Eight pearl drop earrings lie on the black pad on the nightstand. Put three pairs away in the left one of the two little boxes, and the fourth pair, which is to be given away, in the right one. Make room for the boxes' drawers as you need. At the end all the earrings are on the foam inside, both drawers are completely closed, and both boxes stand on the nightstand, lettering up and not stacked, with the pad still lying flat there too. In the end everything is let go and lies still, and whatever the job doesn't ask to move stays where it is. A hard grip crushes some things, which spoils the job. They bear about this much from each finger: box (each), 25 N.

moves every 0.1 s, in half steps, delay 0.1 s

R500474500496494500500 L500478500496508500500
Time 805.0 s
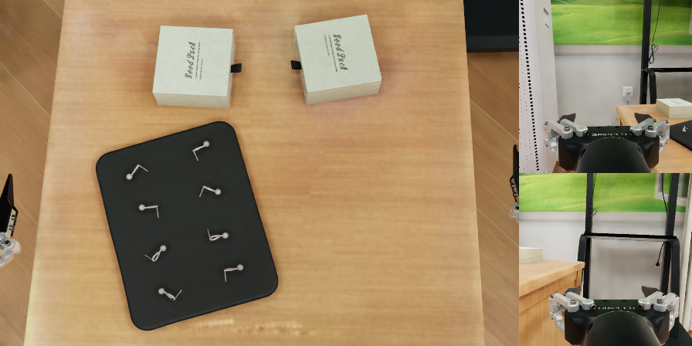C574 R573680306486502599599494514102e569675143 L420661295510507599599501490102e421670131

R500446500492488498500 L502458499491514501500
R503414501490480495500 L503440505489524505500
R500404500485472495500 L511442507485532507500e383468546
R501402502487472494500 L513450513486528508500e378460553
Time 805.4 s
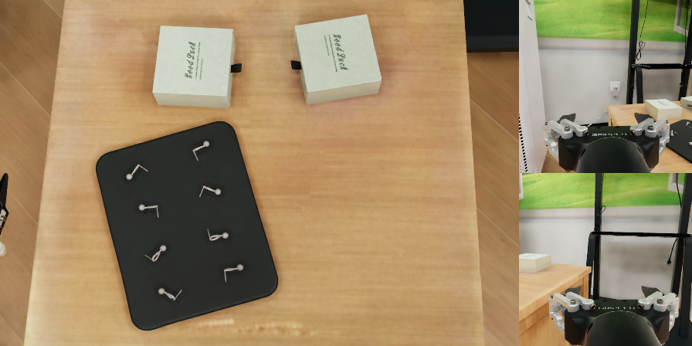C574 R572671306474512596596496527102e577673145 L422654295524516596597499476102e410668136

R500408504488476491500 L522466517486526508500
R500434504491482494500 L519480516490520506500
R484438508491482494500e574458541 L519484519491520505500e417450548
R466444509486478492500e583446552 L531492521487526506500e400430559
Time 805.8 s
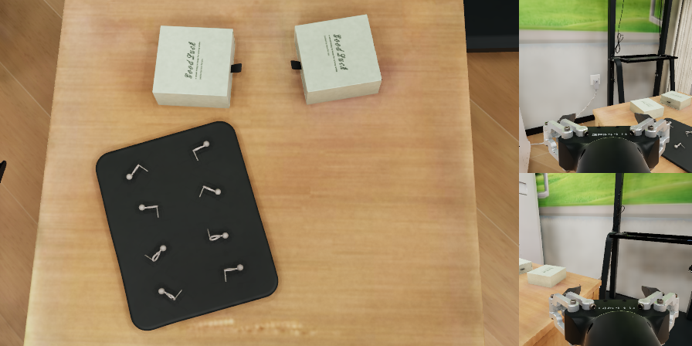C574 R570655306458523588590498544102e595665154 L427647298542526587590500456102e389659148

R470450509490482492500 L523500519488520507500
R458466512493480493500 L523502519489520509500
R437482512488476491500 L534504521486526508500e423416566
R450484514490482492500e555446551 L524500520490520506500e427408554
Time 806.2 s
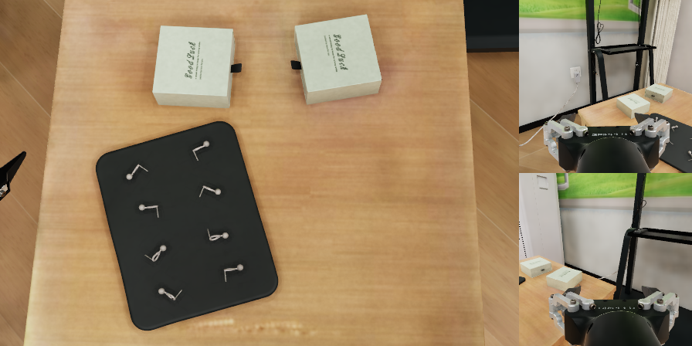C574 R562649307448532579583497556102e605658163 L433647301553535577582500443102e375648158

R448488515491482494500e553440552 L520508521490520511500
R438506514487478489500 L531510521487524510500
R447502513489480490500 L522502521491520508500
R447496516492482491500e525452564 L524504520492520510500e464404564
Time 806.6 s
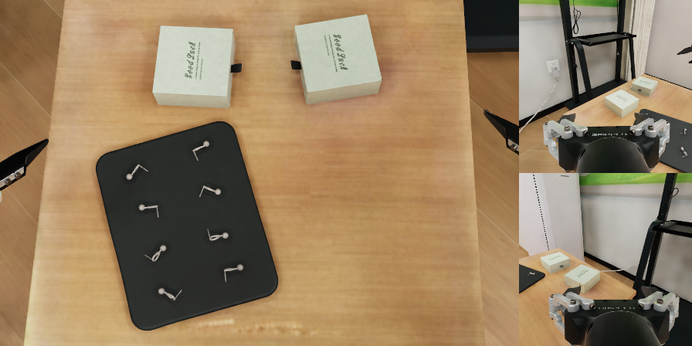C574 R549648310438542567572498569102e614647176 L440647305563544564571500430102e363630173

R439500516490478487500e522444575 L531506521490524511500e477420577
R449502512491482489500 L518508517491520512500
R449496517492482491500 L523504523492520510500
R437500515490478487500 L532502525493524511500
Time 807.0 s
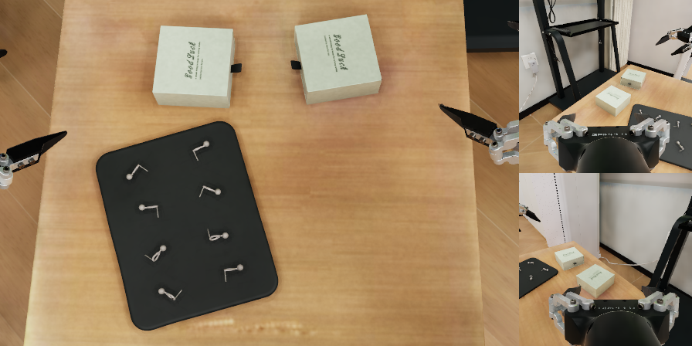C574 R537648312433550554562499579102e616638189 L446649308569554549558500419102e362622187

R449498517493482488500e509432569 L527496526495518508500e517496570
R452498517494482487500 L526498524495518508500e518486571
R442502517492478486500 L530506522492524514500
R446500514493482488500 L527504521495520510500
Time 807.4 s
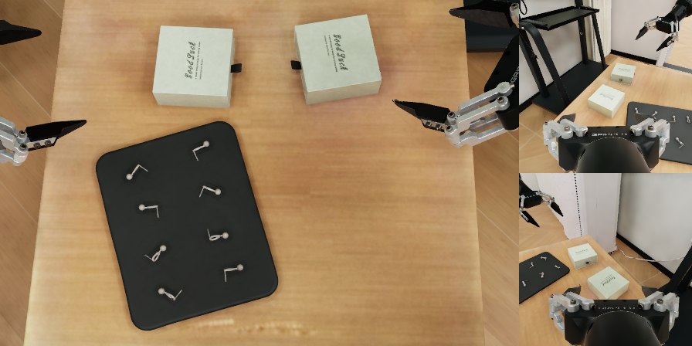C574 R527649314430558542551499586102e617628202 L451650311571560537546501411102e366623200

R449504517494482487500 L526504524496520509500
R439510516493478485500 L529514524494524513500
R446508514495482489500 L530508522495520510500e528470565
R448512515495482489500e463454562 L524510520497520511500e526462559
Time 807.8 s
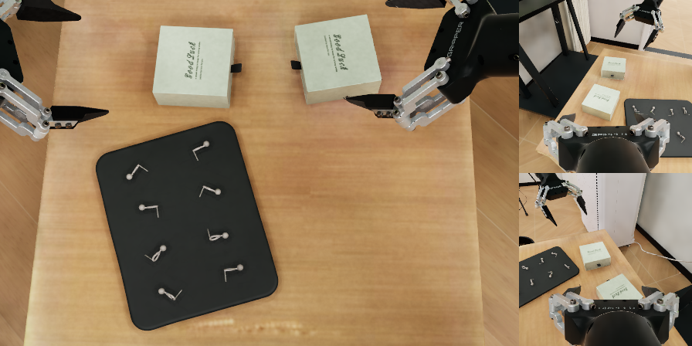C574 R515651316431566529538499593102e610620217 L457652315571567523530500405102e373622216

R445522517493478485500e454446570 L522518521498524515500
R453518515496482486500 L523516519496520512500
R458520516497484488500 L520514518497518511500
R461526512497484488500 L516518518499518510500e530464545
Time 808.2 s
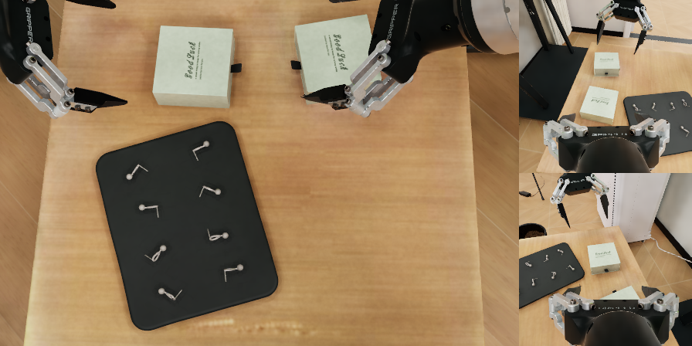C574 R505655318434573517525500597102e602613228 L462654318567574510515500401102e380616227

R461524512498486489500 L520518514499516510500e527460540
R471516510499488491500e466466532 L507516512499510510500
R479514508498492492500e472466527 L511514510498512508500
R486514508500494493500 L510514508500512507500
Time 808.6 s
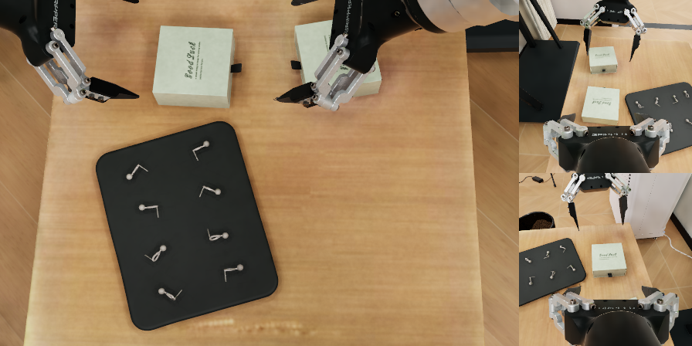C574 R497659319437577509515500599102e594608236 L465658320563578503504500400102e385610235

R485512507500494496500 L510510508499508505500e517470520
R489510505500494496500 L504508507499506505500e512464516
R489506505500494496500 L501510509501506506500
R489508505500496496500e482478513 L507510507500508504500
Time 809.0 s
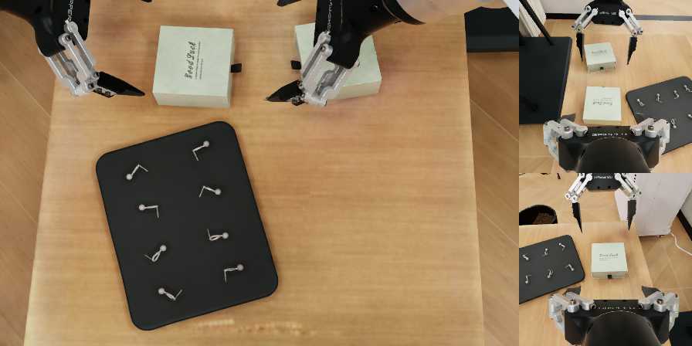C574 R495661320440579506510500599102e589605239 L467660322560580499497500400102e389606239

R487508506500496496500e482476513 L508510505500508504500
R493506504 L506506506500506504500e512474512
R497502502 Le504476507
L497502502
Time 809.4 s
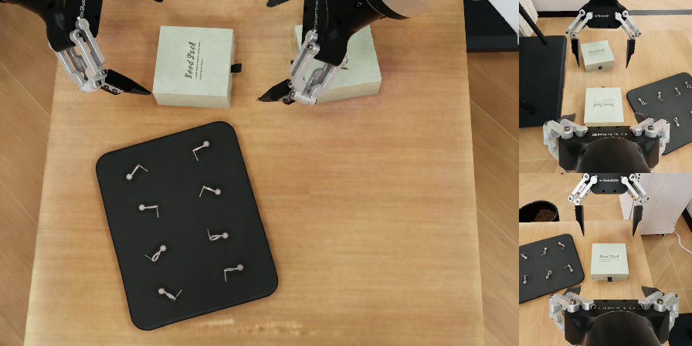C574 R493662321441581505508500600102e586603241 L469661322558582496492500400102e392604241

hold
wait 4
R500500500500498500494 L512514500
R500500500500498500494 L521530499
R500500500500500500488 L517528494
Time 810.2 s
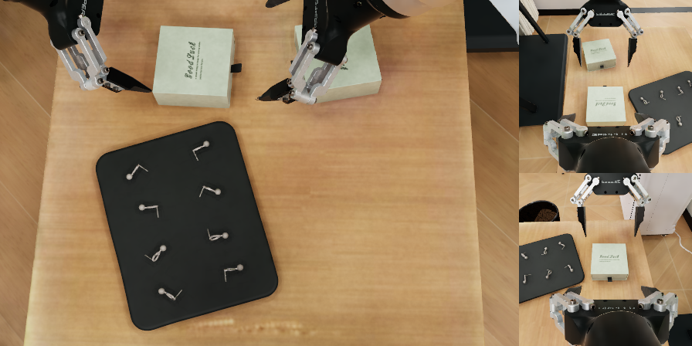C574 R492662321441581504507500600099e586603241 L469662323557582497493501400102e392603242

R500500500500500500488 L515524493
R500502500500500500488 L515522498e505490504
R500502500500500500488e501484502 L518524496e506486506
R500500500500500500488e501480502 L510520497
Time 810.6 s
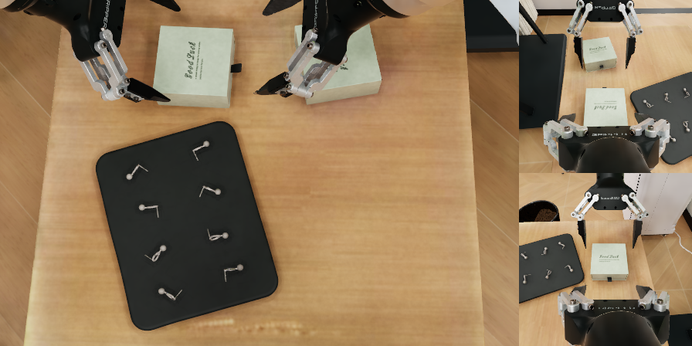C574 R492663321441581504507500600084e586602241 L473667323558582496493500400102e393604242

R505500501501500497488 L511514498
R501500502500500500488 L511514498
R500500500500500500488 L511516495
R500500500500500500488 L510516497
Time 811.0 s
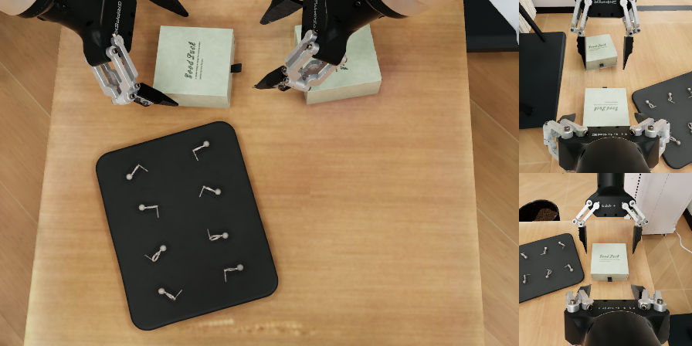C574 R492663321442581504507500600068e586600241 L474670323557582496493501400102e394603243

R500500500500500500488 L510512497e505488504
R500500500500500500488 L505508497500502500494e505482504
R500502500500500500488e501482502 L500504500501502502494
R500500500500500500488e501480502 L500502500500500500488
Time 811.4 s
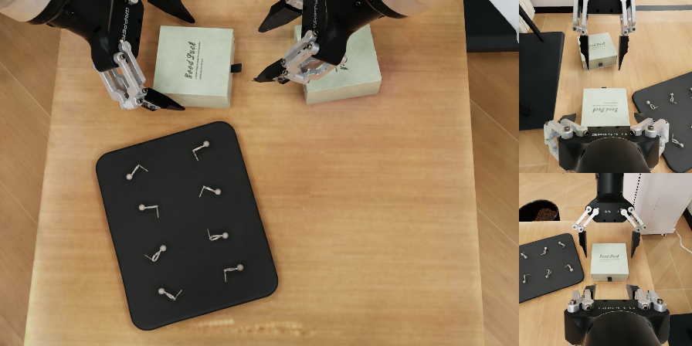C574 R492663321441580504507500600049e586600242 L475672322557582496492501400097e394602243

R505502501501500497488 L502502499500500500488
R500500500500500500488 L502502499500500500488
R500500500498500501488 L502502499498500501488
R500500500498500501488 L500502500498500501488
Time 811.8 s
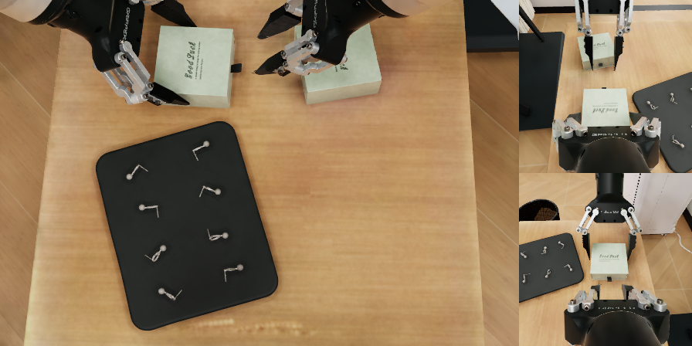C574 R493663321442581504507500600035e586598242 L476672322557582496492501400084e395601243

R498500501500500500491 L500500500500500500489
R497500499501500502495 L500500500500500500493
L500500500500500500494
L498500501500500500494
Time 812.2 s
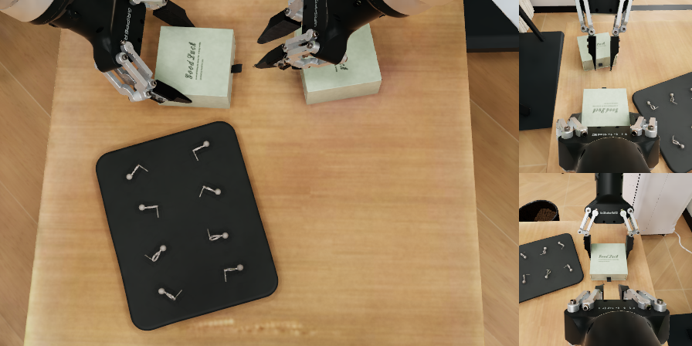C574 R492663321441581504507500600025e586598242 L476672322557582496492500400078e395601244

L498500501500500500504
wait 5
R488518500
R476536498
R472538496
R477532497
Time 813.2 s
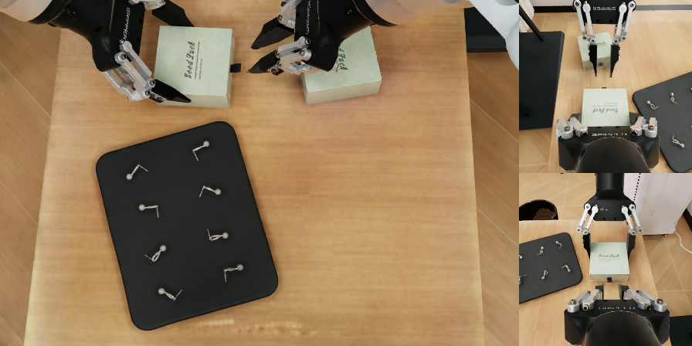C574 R490667321441581505508500600025e585600242 L476672322557582496492500400078e395601244

R485522502
R487518501 Le501484502
R489514502e488492507 Le501482502
R492512502e490490506
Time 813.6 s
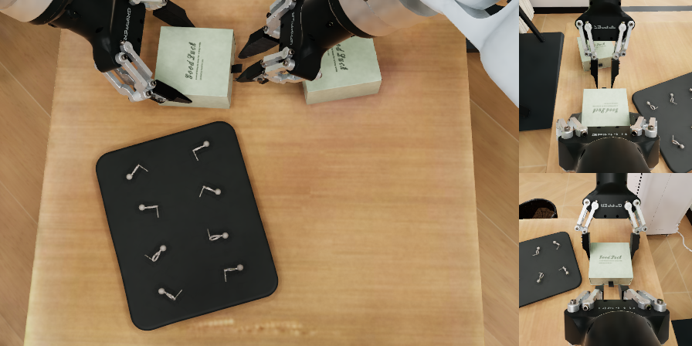C574 R486671321440580504508501600025e583602243 L475672322557582495492500400078e395600244

R499506503501500497494
R499500503501500497494
R498498501502500499488
R497498502500500500489
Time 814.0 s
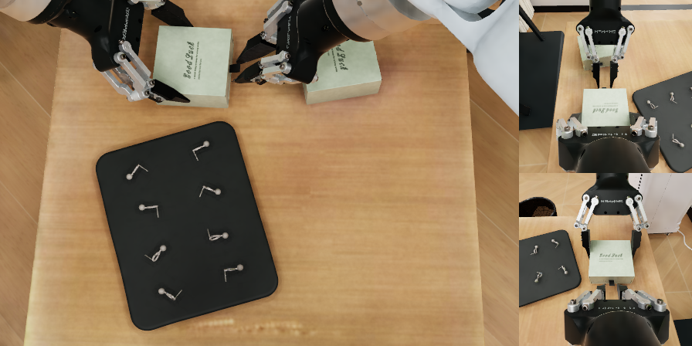C574 R486672321441581505508500600017e582601243 L476672322557582496492500400078e395599244

R502500499500500500491 L491500501
R505500501500500500495 L481500500e493484497
R509500499e503486501 L464500503e490482495
R514500501e504484500 L451500504
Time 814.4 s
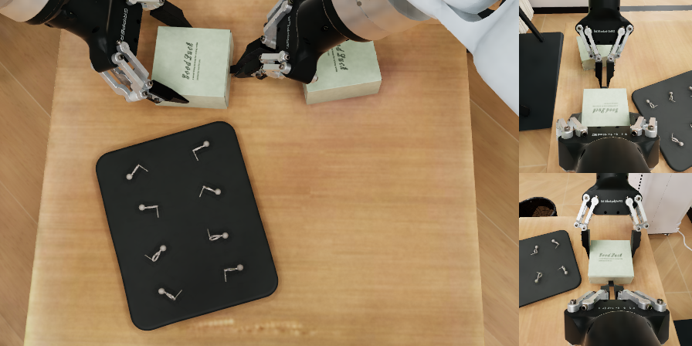C574 R486672321441580504507500600009e582601243 L474672322557582495491500400078e394598244

R518500503 L450500507
R514500501 L454500505
R512500500 L464500503
R510500501 L472500503
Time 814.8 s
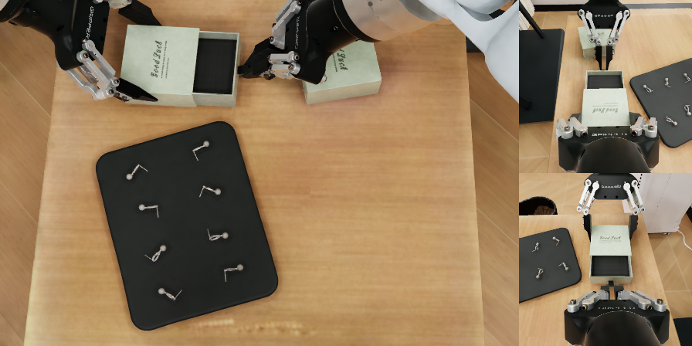C574 R488672321441581504507500600009e583599243 L466672323557582495492500400078e392597242

R505498501499500498511 L483500503
R504498500499500498511 L489500502
R505472501501494497509 L494500501e500484500
R508448498501490495500 L496500500e500482500
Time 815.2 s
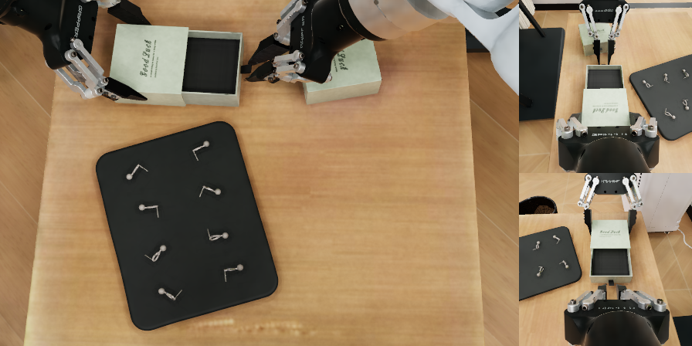C574 R490671320442581502506502600019e583597243 L464672323558582495492500400078e392597242

R494444483504478491500 L495500499
R478460460503468486500
R469484449502466485500
R472498454503472486500
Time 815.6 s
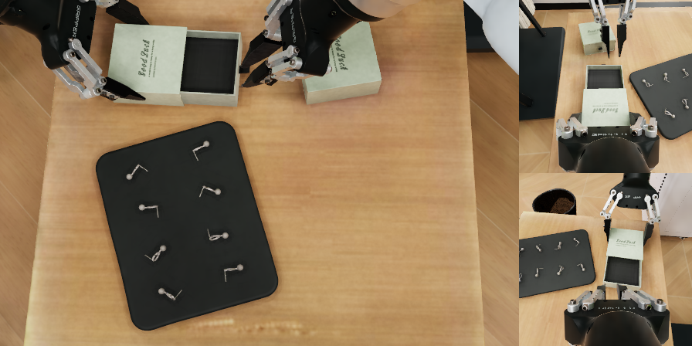C574 R487663313449586493487500599019e579590245 L464672323557582496492500400078e392595242

R476504461503478489500
R486502478501486495500
R490504483501488495500 Le504482502
R491510482501490495500e486484504 Le504482502
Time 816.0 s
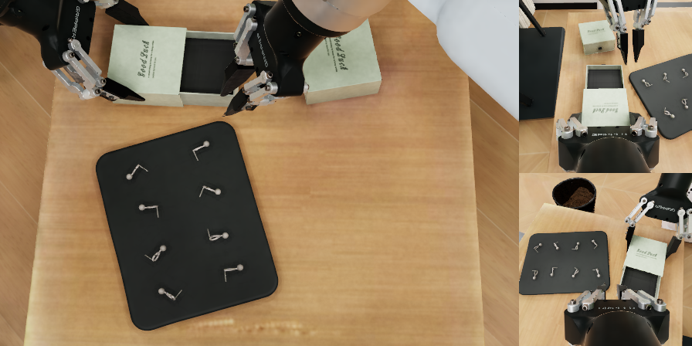C574 R484664307455588488475500597019e575587246 L463672323558582496492500400078e392594242

R489508481501490495500
R492508484501490495500
R492506486502490496500
R492506486502492496500
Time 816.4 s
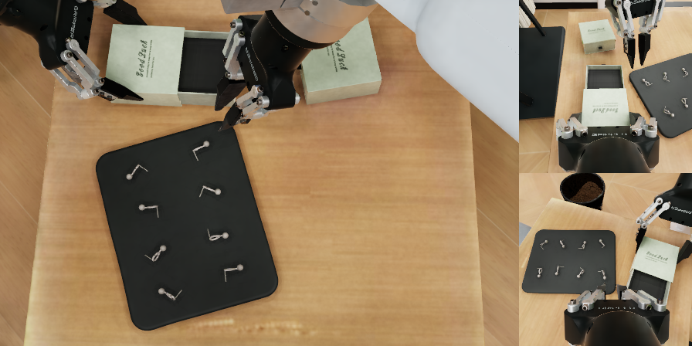C574 R482666304458590486469500595019e573586247 L463672323557582496492500400078e392593242

R492506486502492496500
R492506486501492497500
R495504491501494497500 Le505486504
R498502497 Le504486502
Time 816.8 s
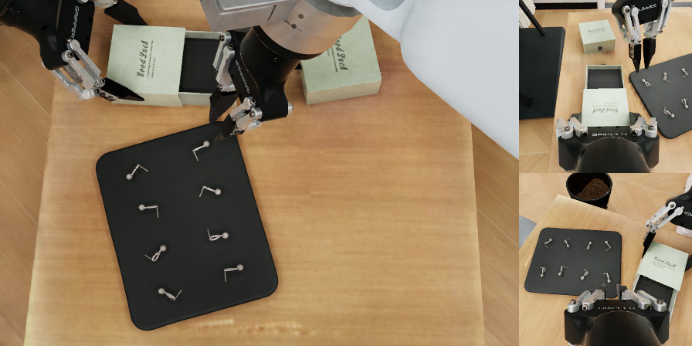C574 R481667302460590485465500594019e572585247 L463672323557582496492500400078e392593242

L497500502
hold
hold
hold
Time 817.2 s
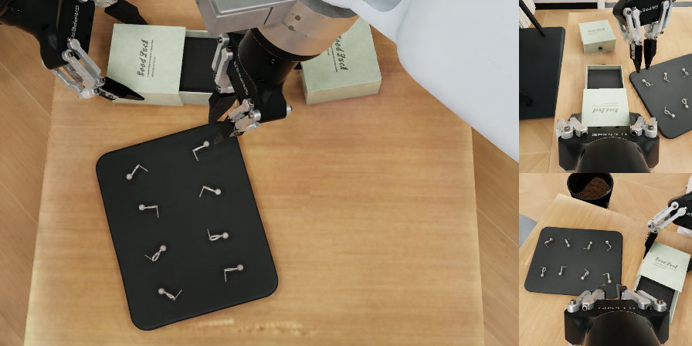C574 R481667302460591485465500594019e572585247 L463672323557582496492500400078e393591242

hold
hold
hold
hold
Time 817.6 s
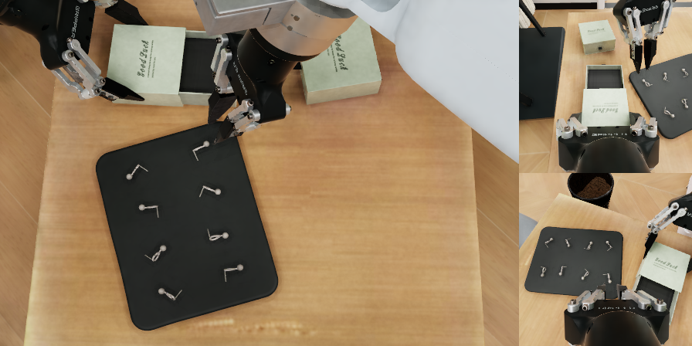C574 R481667302461591485464500593019e572585247 L463672323557582495492500400078e393591242

R492512495
R486524492
R486528492
R491526494
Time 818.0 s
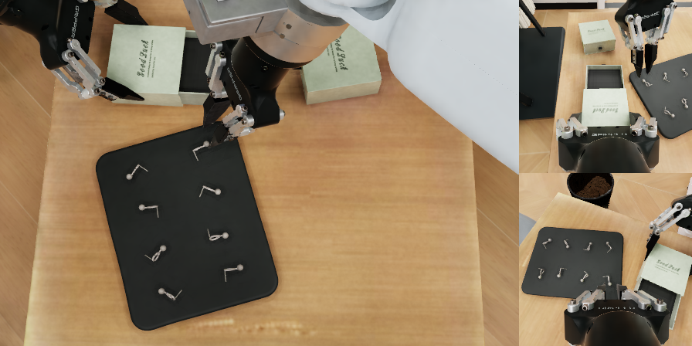C574 R479669301461591485464500593019e571586248 L463672323557582495492500400078e393591242

R493518497
R496514498
R497510499
R499508498
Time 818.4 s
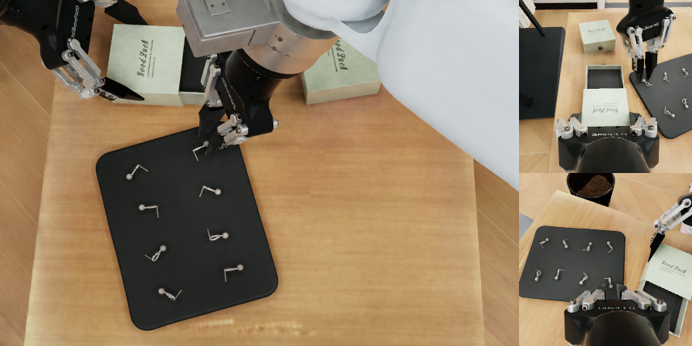C574 R478672300461591485464500593019e570588248 L463672323557582496492500400078e393591242

R498504501500500500494
R498504501500500500494
R498504501500500500490
R501504502500502500492
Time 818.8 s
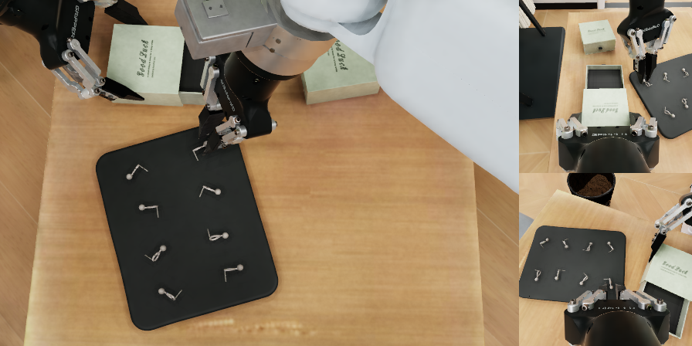C574 R478673300461591485464500593013e570588248 L463672323557582496492500400078e393591242

R501492502500502500493
R501478502500500500495
R500458504
R497442511
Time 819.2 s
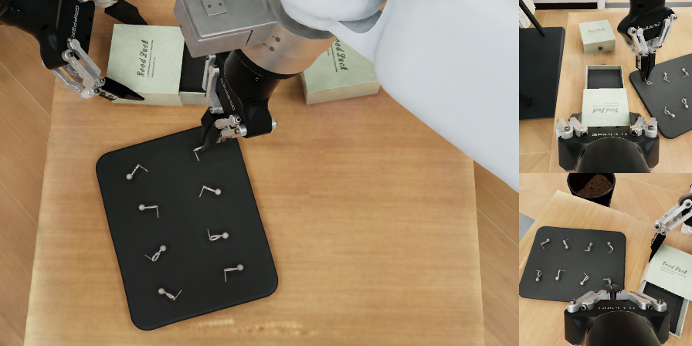C574 R478670300461591484463500593005e570587248 L463672323557582496492500400078e393591242

R497458511
R497482507501502502504
R500496500
hold
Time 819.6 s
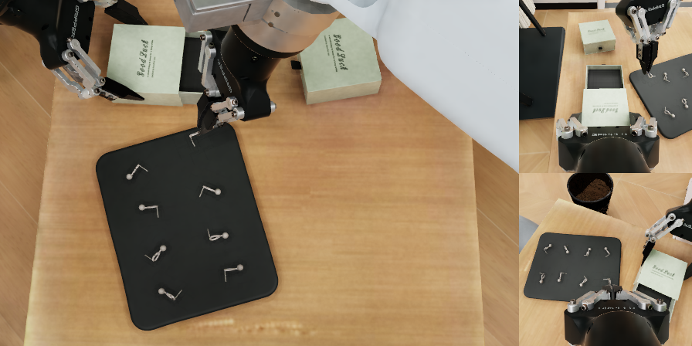C574 R478665302461591485464500593005e570584248 L463672323557582496492500400078e393591242

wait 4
R500488512499508503500
R498480524498518504500
R500484538498526508500
R501490544499530510500
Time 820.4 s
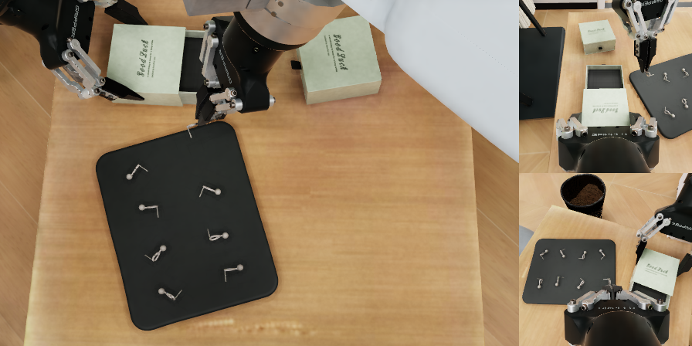C574 R477662304457589488472500596005e571584247 L463672323557582496492500400078e393591242

R504498542499532510500
R502500541499532510500
R500500538497532511500
R499500536499530510500
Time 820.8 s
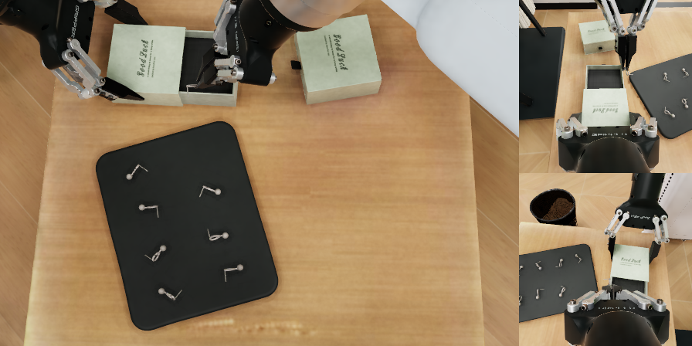C574 R478661314449586498496499600005e575588246 L463672323557582496492500400078e393591242

R500502531501524509500
R498504524500520507500e510500497
R499508517499516505500e505492497
R505510516501512502500
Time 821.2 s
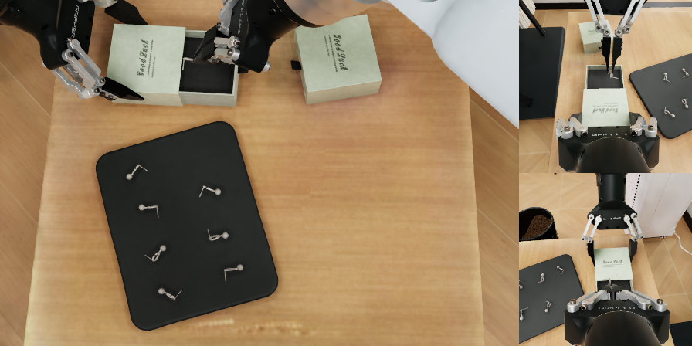C574 R477662320444582507514500599005e578591245 L463672323557582496492500400078e393591242

R503512510501508502500
R500516504
R500520500e494490501
R499522503e492486502
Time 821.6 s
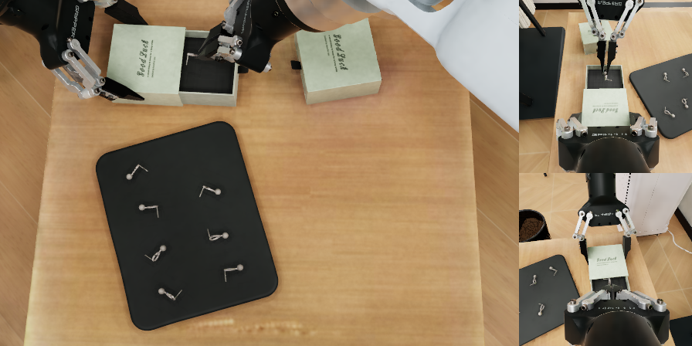C574 R477664322443582510519500598005e579591245 L463672323557582496492500400078e393591242

R504522502
R501518502
R498516501
R500516500e492488502
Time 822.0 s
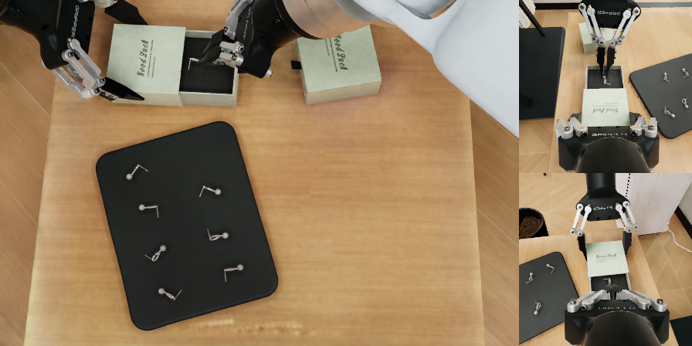C574 R477668322443582511519500598005e578589245 L463672323557582496492500400078e393591242

R500510500500500500514e492482502
R504504502501500497510
R499500503502500499507
hold
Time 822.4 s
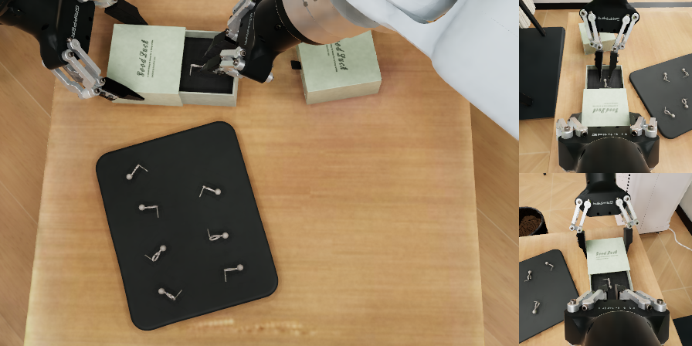C574 R478669322443582510519501598014e577588246 L463672323557582496492500400078e393591242

R500472496501500497505
R502444487500502496505e503446493
R506452464500502496500e519442486
R517482443501504490500
